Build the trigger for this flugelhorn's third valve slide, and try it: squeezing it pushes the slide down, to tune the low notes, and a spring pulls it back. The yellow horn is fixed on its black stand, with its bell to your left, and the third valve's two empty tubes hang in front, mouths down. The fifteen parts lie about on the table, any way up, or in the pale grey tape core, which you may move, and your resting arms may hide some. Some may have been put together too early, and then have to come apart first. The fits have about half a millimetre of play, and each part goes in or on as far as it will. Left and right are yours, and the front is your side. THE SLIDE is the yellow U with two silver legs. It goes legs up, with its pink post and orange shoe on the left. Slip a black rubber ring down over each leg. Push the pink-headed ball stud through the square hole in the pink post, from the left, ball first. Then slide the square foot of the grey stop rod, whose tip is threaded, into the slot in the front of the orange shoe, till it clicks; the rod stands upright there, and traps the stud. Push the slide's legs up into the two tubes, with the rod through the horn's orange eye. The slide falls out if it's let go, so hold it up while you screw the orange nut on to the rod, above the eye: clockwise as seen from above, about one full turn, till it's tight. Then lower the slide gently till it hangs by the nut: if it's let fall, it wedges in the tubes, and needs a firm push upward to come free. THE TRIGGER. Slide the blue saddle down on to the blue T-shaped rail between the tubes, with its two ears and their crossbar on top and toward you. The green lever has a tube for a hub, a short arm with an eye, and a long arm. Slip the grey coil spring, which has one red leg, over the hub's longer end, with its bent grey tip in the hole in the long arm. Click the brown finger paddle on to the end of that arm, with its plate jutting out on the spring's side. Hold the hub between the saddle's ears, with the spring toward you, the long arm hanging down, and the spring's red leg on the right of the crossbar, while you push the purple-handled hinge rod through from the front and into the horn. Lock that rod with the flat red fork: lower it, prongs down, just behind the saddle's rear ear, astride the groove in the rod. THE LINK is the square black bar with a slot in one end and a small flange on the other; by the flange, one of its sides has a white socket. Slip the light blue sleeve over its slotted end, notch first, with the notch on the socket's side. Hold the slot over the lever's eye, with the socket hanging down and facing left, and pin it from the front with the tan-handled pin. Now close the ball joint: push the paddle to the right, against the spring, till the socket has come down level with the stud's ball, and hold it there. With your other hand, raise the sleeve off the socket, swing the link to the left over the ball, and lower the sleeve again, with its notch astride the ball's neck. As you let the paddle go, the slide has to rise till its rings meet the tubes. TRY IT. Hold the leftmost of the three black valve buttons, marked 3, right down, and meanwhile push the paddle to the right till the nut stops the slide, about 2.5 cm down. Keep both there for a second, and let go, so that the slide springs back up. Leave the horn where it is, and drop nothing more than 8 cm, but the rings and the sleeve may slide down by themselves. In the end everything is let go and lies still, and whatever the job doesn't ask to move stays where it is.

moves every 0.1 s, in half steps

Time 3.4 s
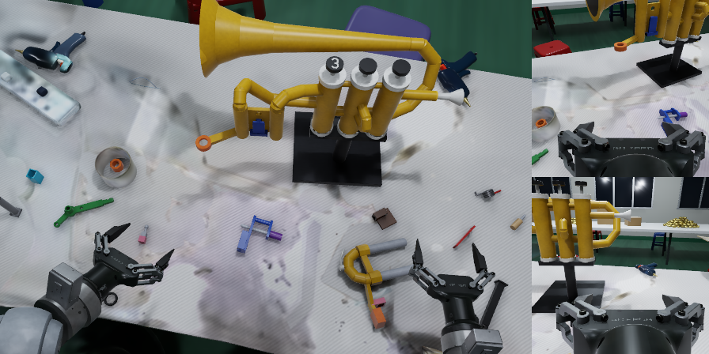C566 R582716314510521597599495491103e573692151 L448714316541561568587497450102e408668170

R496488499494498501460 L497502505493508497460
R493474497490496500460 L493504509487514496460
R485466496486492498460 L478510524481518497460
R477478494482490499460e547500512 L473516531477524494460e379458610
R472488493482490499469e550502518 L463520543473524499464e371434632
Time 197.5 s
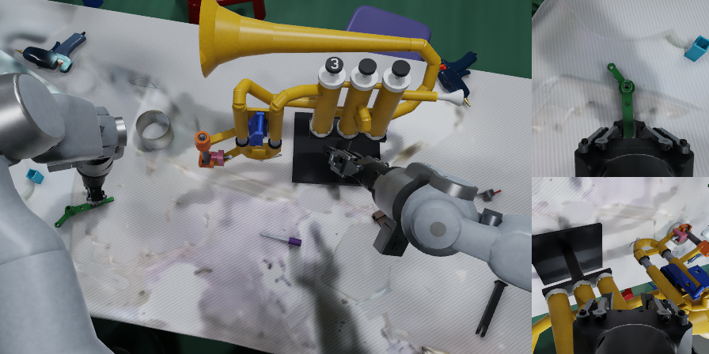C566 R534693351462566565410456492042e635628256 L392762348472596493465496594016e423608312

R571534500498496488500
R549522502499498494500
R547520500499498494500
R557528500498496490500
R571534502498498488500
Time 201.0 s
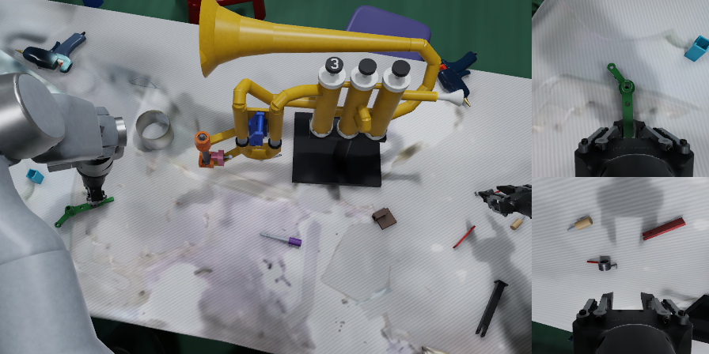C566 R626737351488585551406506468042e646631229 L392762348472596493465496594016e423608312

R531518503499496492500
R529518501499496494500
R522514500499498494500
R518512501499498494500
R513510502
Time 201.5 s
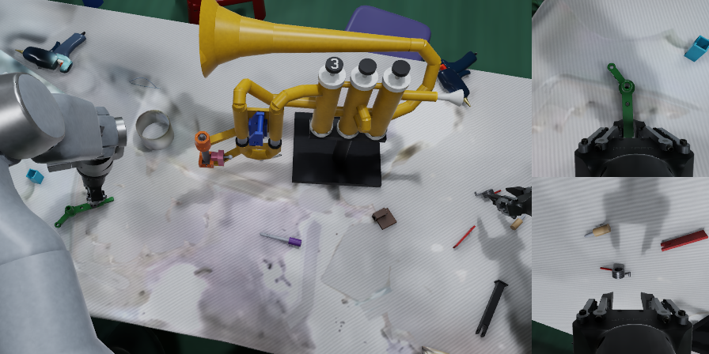C566 R632740351492586550407511465042e646631231 L392762348472596493465496594016e423608312

R513510502499498496500
R513510502
R511508502499498496500
R512508500
R504504501
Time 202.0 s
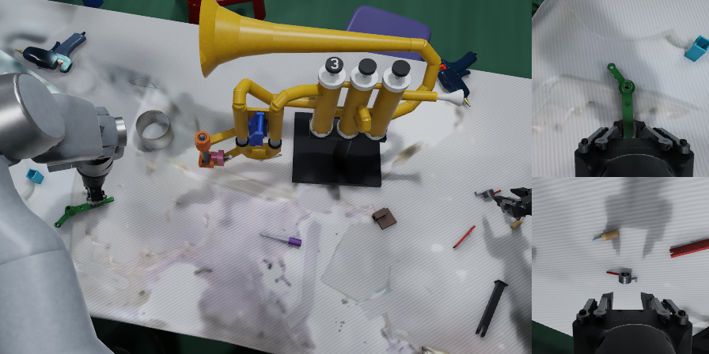C566 R635742351494587550408514464042e646631232 L392762348472596493465496594016e423608312

hold
R496502503
hold
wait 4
R501526508496498501500
R502548514494498501500
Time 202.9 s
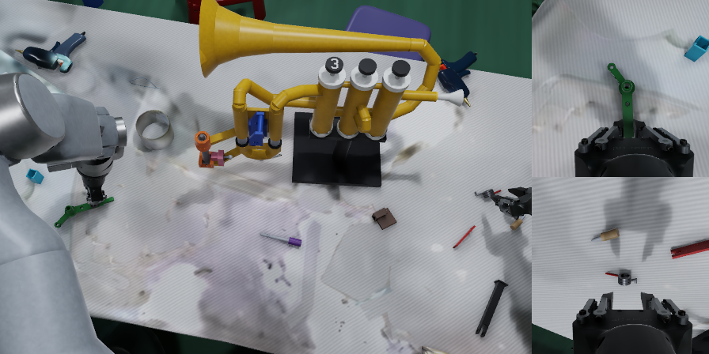C566 R635745352493587548408513463042e645632234 L392762348472596493465496594016e423608312

R506552513494500499500
R507530507
R504522510
R500524514
R498524513
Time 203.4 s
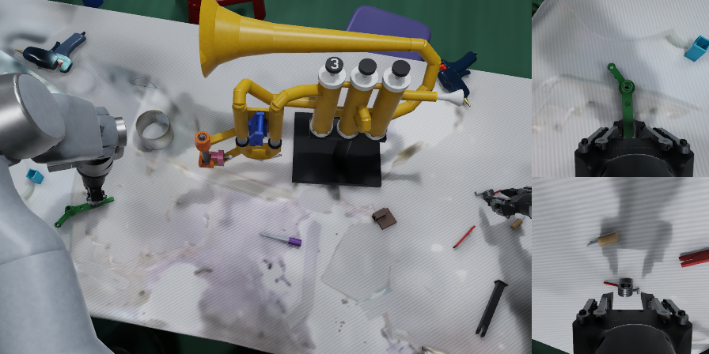C566 R635754355493588546408512463042e642636241 L392762348472596493465496594016e423608312

R500518510
R501514508498502500500
R501514508
R501512508
R501512508
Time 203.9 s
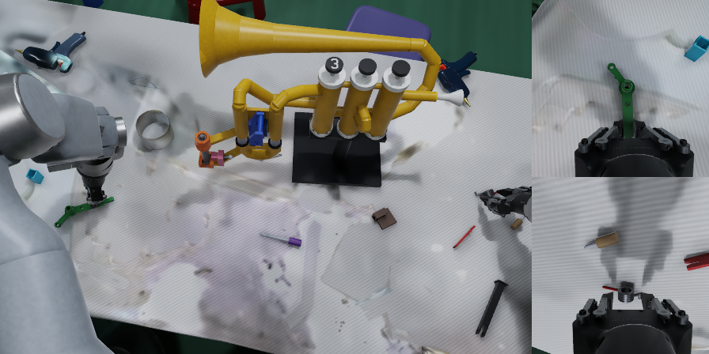C566 R635758357494589545408512463042e641638244 L392762348472596493465496594016e423608312

R499510508
R499504506500500500460
R498500502500500500460
R498500500500500500470
R502502498500500500475
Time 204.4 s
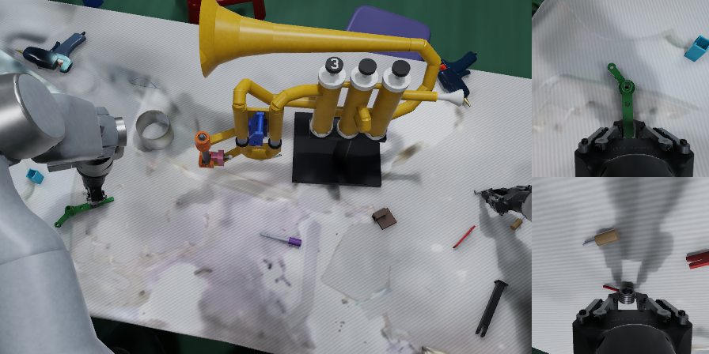C566 R635758358493589546408512463026e640638245 L392762348472596493465496594016e423607311

R502502498500500500475
R502502498500500500475
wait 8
R502476498 L502474498
R502450498 L504448497500500498490
R492430499499504506490 L528446499500496490490
R479426496496508513490 L552460493501494482490
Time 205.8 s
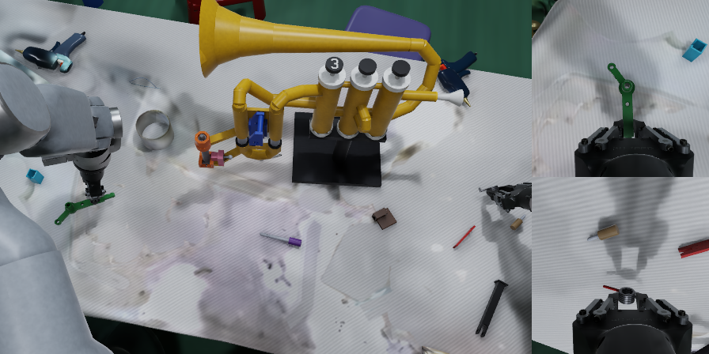C566 R634750356492589544407509465026e642635242 L397754347477597493463499593016e421600309

R473426497496510515490 L561468487502494479490
R464434494497512517490 L567476490502492479490
R456444489495512517490 L572484492502492479490
R449446487495512517490 L574486493503494481490
R469464495498506511490 L544490496502496489490
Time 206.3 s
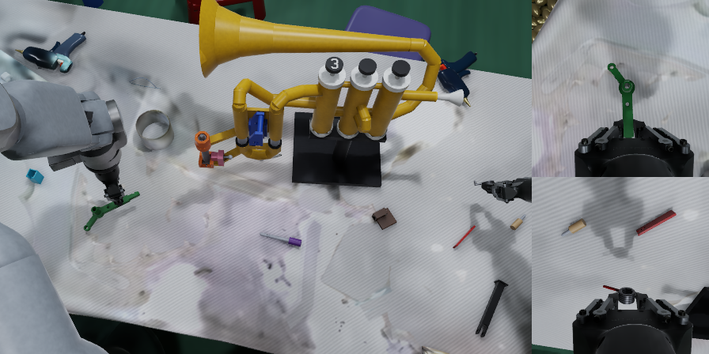C566 R626737353484590541403494475026e644630237 L413750344494600493458504591016e416594304

R466470492498506513490 L546492498502496489490
R455468484495512517490 L559492498504494485490
R445458485495512517490e504474489 L573488498503494481490
R464470492498506511490e500472500 L544492498502496487490
R466476490497506509490 L544492498502496489490
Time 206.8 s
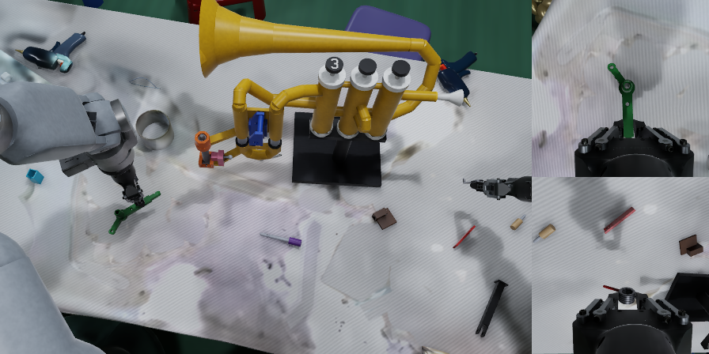C566 R615730350476589539403480484026e645626234 L427748343507600495455508589016e413593302

R451476484495510515490 L560488498502492486490
R438470482495512519490 L575486497503492483490
R464478490498508511490 L543492501503494491490
R461480488498506511490e500480498 L542492499500494490490
R449476485495510517490e500476498 L557488502502492486490
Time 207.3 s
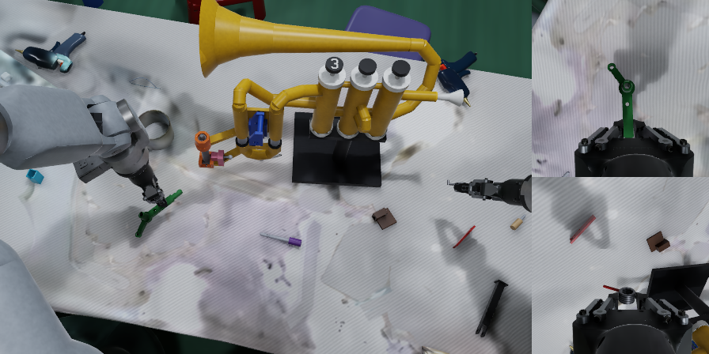C566 R604727346468587538405468493026e646625233 L440747342518598497451512586016e411593300

R440474480493510517490 L573486499503492483490
R461484488497506509490 L545490500502496489490
R462484490498506511490 L544488498502494489490
R449480485495512517490 L559484502504490487490
R438478482495512517490 L573482499503492483490
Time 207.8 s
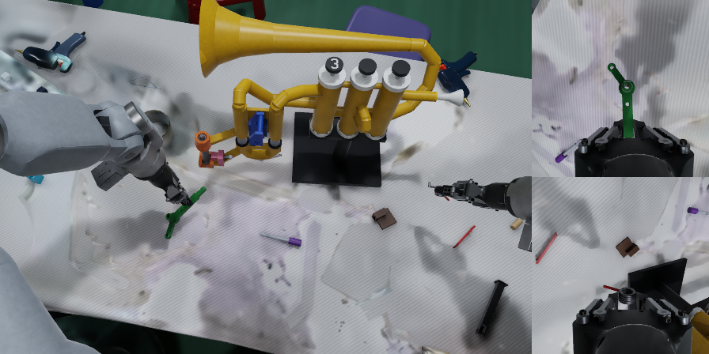C566 R592723342460584536410456504026e646623232 L455744341530596500446516583016e408594299

R461486488498506511490e500488500 L543488501500496490490
R461486488498506511490e500488500 L541490501501494492490
R449484485495512515490 L559484502502490487490
R431484479493512519490 L573480499503488483490
R459488489498506511490 L540490499500492490490
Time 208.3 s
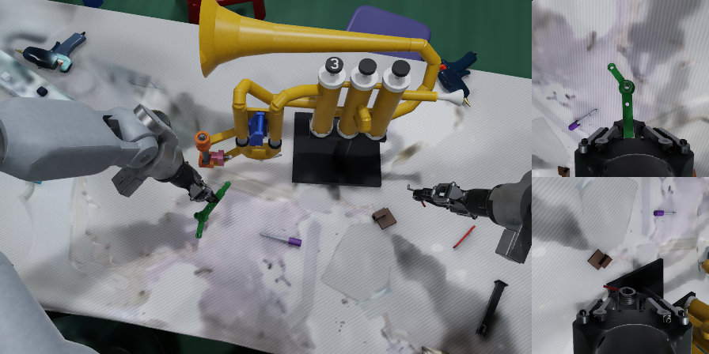C566 R578720338452580537418444515026e646622232 L471740341542591505442522578016e406595298

R461492486496506511490 L542490499500494490490
R449488485495510515490 L558482504502488486490
R438488480495512517490 L571478502501488484490
R459490487498506511490 L540488499501494492490
R459492487496506513490 L541486501501492492490
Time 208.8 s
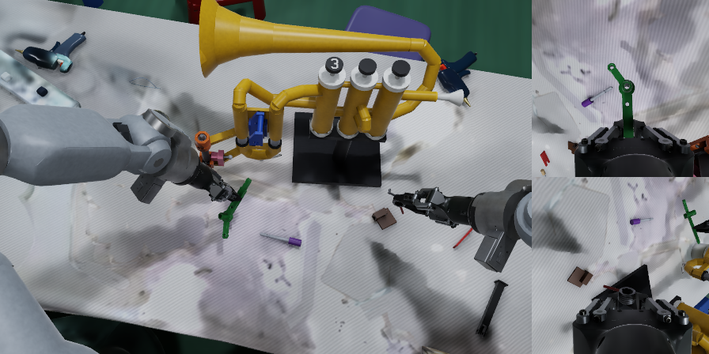C566 R567718334446575538427436524026e646623232 L484736342550586509438528574016e405597298

R449490487495512517490 L558480506502486486490
R438492480493512519490 L572476504501486484490
R459494485496504511490 L540486499501492492490
R459494489496506511490e500518500 L541484501500490490490
R445492489495512517490e500524502 L556478507500484486490
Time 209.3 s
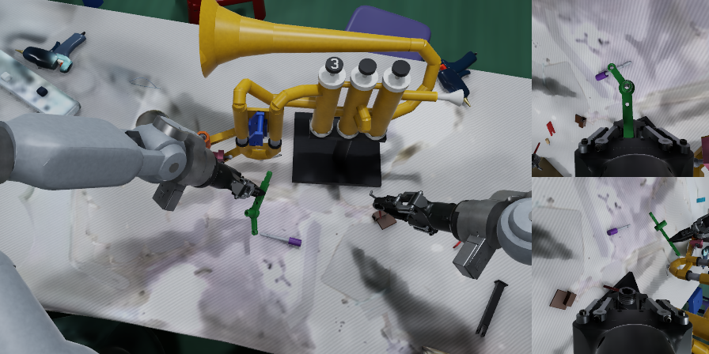C566 R557717331441570540438429533026e646625232 L497732343558580515434534567016e404599299

R436494481493512519490 L565476503499484484490
R433496479493512519490 L566474505499482484490
R428496480494512521490 L568474504497478484490
R440500482493510519490 L557478502498482486490
R438502484493510519490 L555480501498482486490
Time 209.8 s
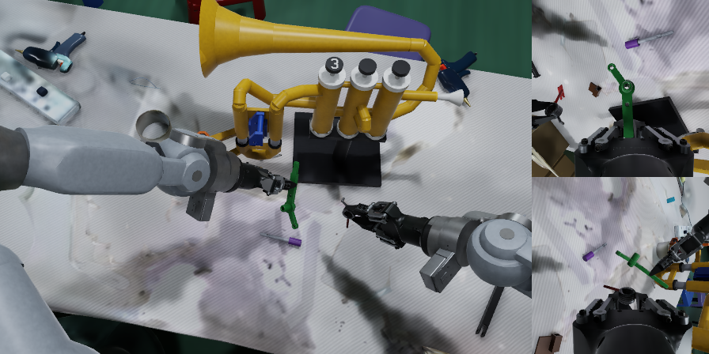C566 R540718327434561544458421545026e645631235 L515725345566571527429546553016e406604301

R431504486492516524490 L556480505495476485490
R445504485495510517490e493536509 L544486498496484489490
R449512487493510519490e492542510 L536490498496482490490
R444516495492516526490 L539490503494472487490
R460518493493510516490 L532494495494484491490
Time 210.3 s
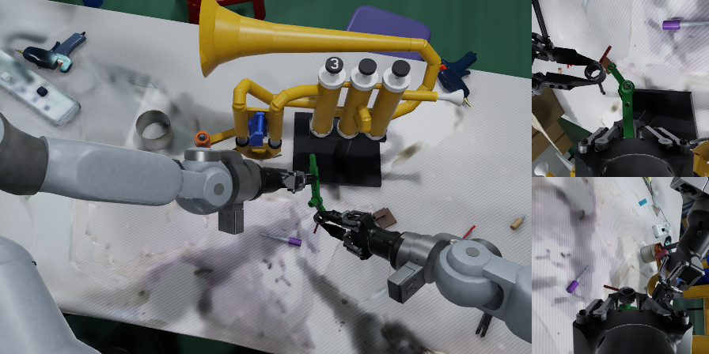C566 R525721324429551549479419554026e642640239 L526722345567564538426557535016e408608304

R480526501494508513490 L519502493495488495490
R488528514496510515490 L513504502495482495490
R488538510494510513490 L515506495493484493490
R491526508496508511490 L511504496495488495490
R500516510497504507490 L502510498495488497490
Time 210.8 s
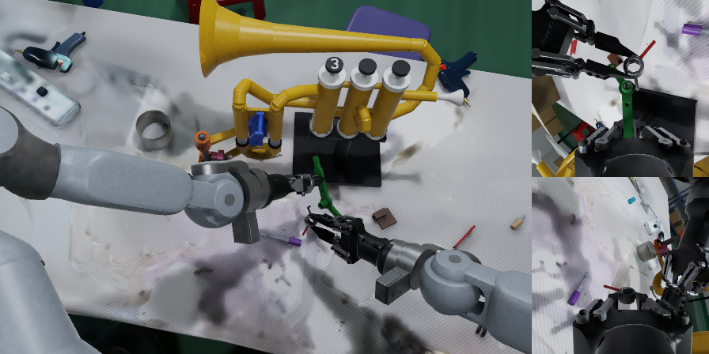C566 R522728325427545552492420559026e640647242 L528723345565562544425562522016e409612306

R506510511 L495514495496490499490
R508506513 L491516495496492499490
R506504509 L493512497496492499490
R504504510 L494512499496492499490
R504504510 L496510499498492498490
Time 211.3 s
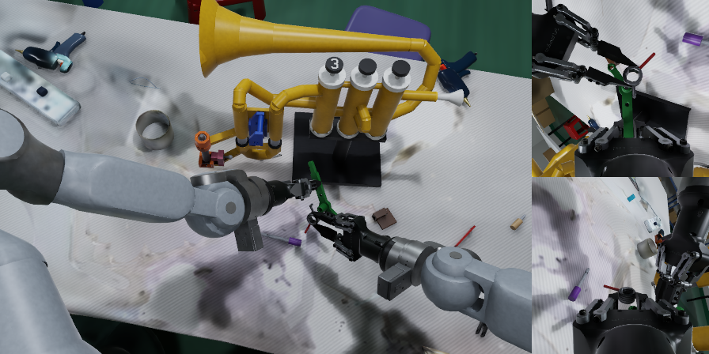C566 R523730327427545552493420559026e640648242 L527726345562563547425564514016e409615306

R504504510e499510496 L494512499498492498490
R503502508e499510494 L495510497496494499490
R503500506 L496506499
R503498504 Le493508497
R502498502 Le493508497
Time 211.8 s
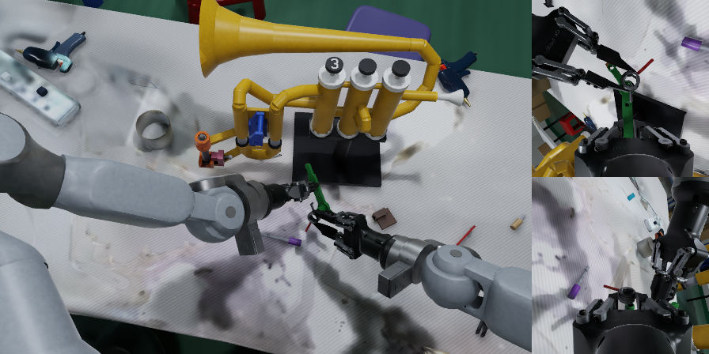C566 R524731328427545552493420559026e639649242 L526728344561563548425565510016e409617306

hold
hold
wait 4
R503500506498506500490
R506500511498512498490
R501500506498508498490
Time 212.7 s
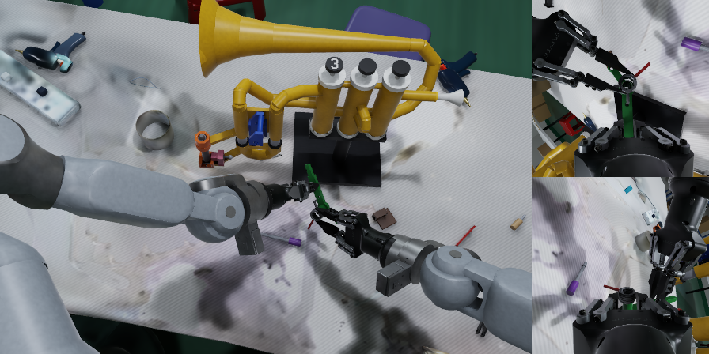C566 R525731330430546555495420560026e640649241 L526728344561563548425565510016e408618306

R496498501
R496498499
R496498499
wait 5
R502500500502498500490
R504500501504498501490
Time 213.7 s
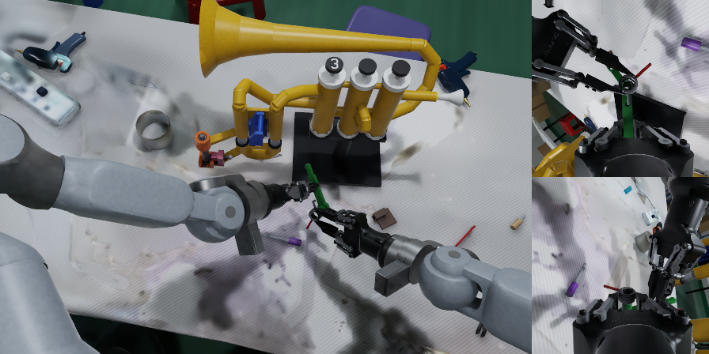C566 R524730330430545555495420560026e639649242 L526728344561563548425565510015e408618306

R507502503
R508506501
R506506499
R506506501
R506506501
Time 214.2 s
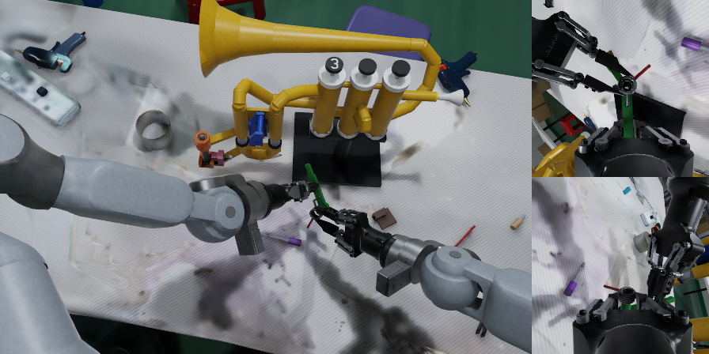C566 R525731330430544555496419559026e639649241 L526728344561563548425565510015e408618306

R504504501
R502504502
R502502502
R502502502
hold
R505504505
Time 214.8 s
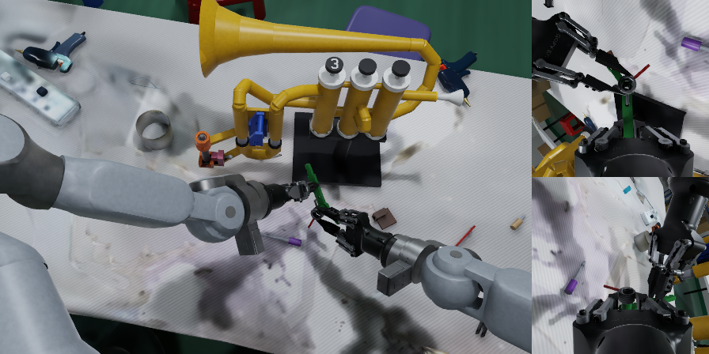C566 R525731330430544555496419559026e640649241 L526728344561563548425565510015e408618306

R508508509
R508508509
R505506505
R503504504
R503504504
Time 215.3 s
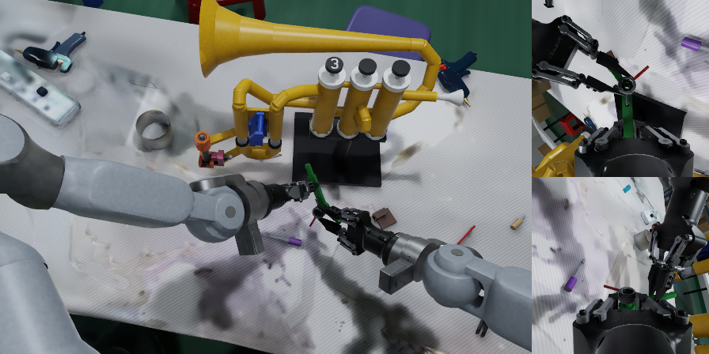C566 R526732332430544555496419559026e639649241 L526728344561563548425565510015e408618306

R503504504
R502502502
R502502502
R502502502
R503502504
R503502504
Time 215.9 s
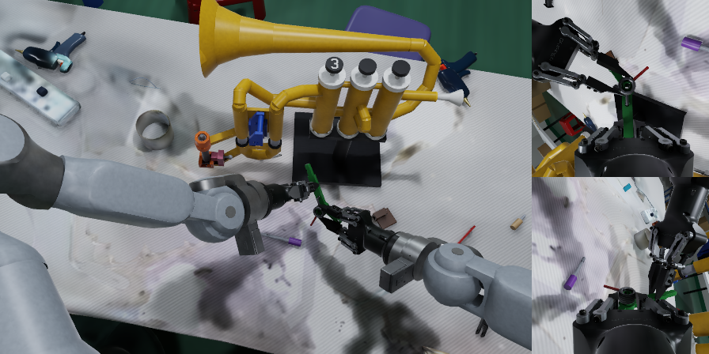C566 R527733332430544556496419559026e639650242 L526728344561563548425565510015e408618306

R502502502
R505504505
R508508509
R507506507
R503502504
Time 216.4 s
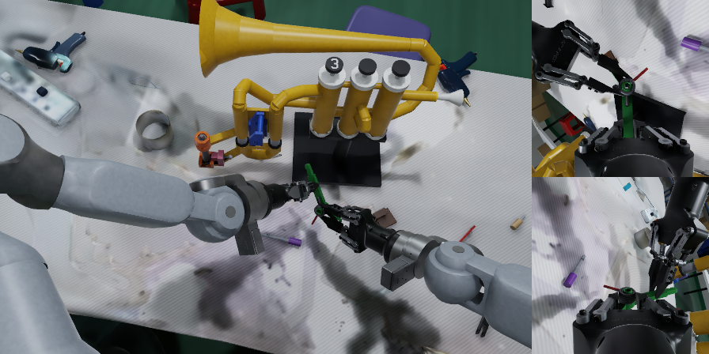C566 R528733333430544555495419559026e639650242 L526728344561563548425565510015e408618306

R502502502
R504502501
R504502501
R502502502
R502502502
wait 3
R500500500500500500514
R500500498500500500510 L500502502
R500500498500500500508
R493496497
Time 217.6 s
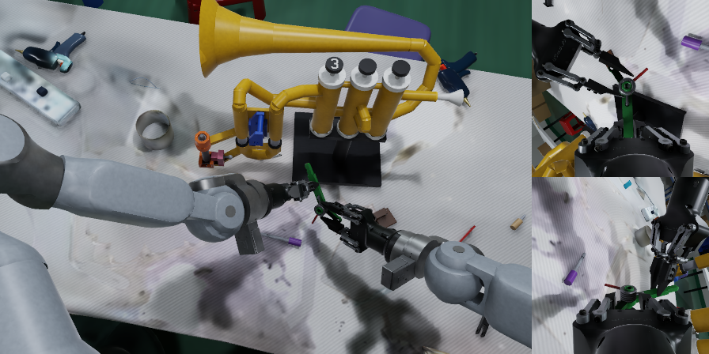C566 R528734333430545556496419559034e639650242 L526728344561563548425565510015e408618306

R493496497
R493496497
R493496497
R495496497
R495496497
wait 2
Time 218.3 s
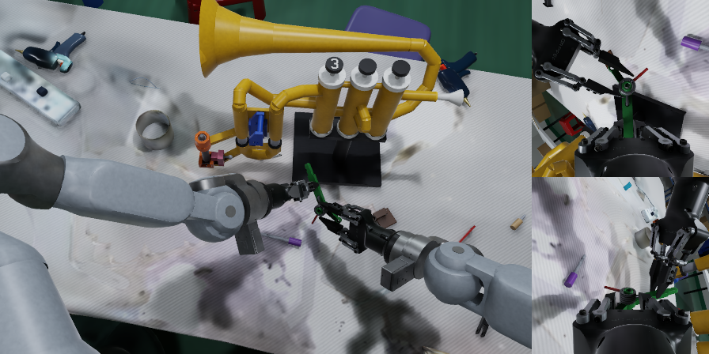C566 R528734333430544555495419559034e640649241 L526728344561563548425565510015e408618306

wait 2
R518486485
R537472469
R555452466494502491500
R560434469489502482500
R551434489489500473500
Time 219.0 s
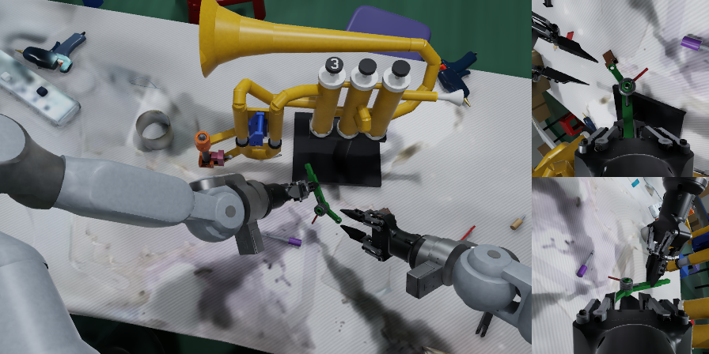C566 R539725326435555552488424564034e645641232 L526728344561563548425565510015e408618306

R545454504487500470500
R539474514486502468500
R538486520486502468500e492482534
R530496519484500468500e486486549
R533502527484500468500
